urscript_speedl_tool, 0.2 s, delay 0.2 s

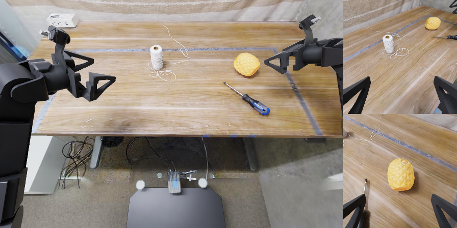R 375 367 449, -44 62 65, 83 0 56, 99. L -196 300 313, 60 44 67, 74 1 -67, 99. Base. Camera 517, 0 87 50, 100 0 0

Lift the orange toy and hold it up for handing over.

speedl(in_tool([-0.021, 0.026, 0.041, -0.02, -0.01, -0.10]), a=5) # right
rq_move(2) # right
speedl(in_tool([0.000, 0.000, 0.000, 0.00, 0.00, 0.00]), a=5) # left
rq_move(1) # left
set_base([0.000, 0.000, 0.00])
